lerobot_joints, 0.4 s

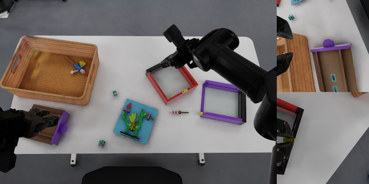R joints -82 -26 101 -57 -72 37 18, 636 -129 68, 35 36 -87, 73 -68 1, 8. L joints -61 97 -76 -138 -77 -38 -29, 347 297 161, 47 -16 -87, 34 94 0, 31. Camera 146 -6 872, 39 -1 -92, 2 -100 2
{"right_j1.pos": -82.3, "right_j2.pos": -26.0, "right_j3.pos": 101.2, "right_j4.pos": -56.6, "right_j5.pos": -72.2, "right_j6.pos": 36.6, "right_j7.pos": 17.8, "right_grip.pos": 9, "left_j1.pos": -61.1, "left_j2.pos": 96.5, "left_j3.pos": -76.3, "left_j4.pos": -138.2, "left_j5.pos": -76.6, "left_j6.pos": -38.4, "left_j7.pos": -29.4, "left_grip.pos": 33}

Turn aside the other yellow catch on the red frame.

{"right_j1.pos": -79.9, "right_j2.pos": -27.5, "right_j3.pos": 94.2, "right_j4.pos": -61.0, "right_j5.pos": -84.6, "right_j6.pos": 43.2, "right_j7.pos": -1.8, "right_grip.pos": 0, "left_j1.pos": -61.1, "left_j2.pos": 96.5, "left_j3.pos": -76.3, "left_j4.pos": -138.2, "left_j5.pos": -76.6, "left_j6.pos": -38.4, "left_j7.pos": -29.4, "left_grip.pos": 33}
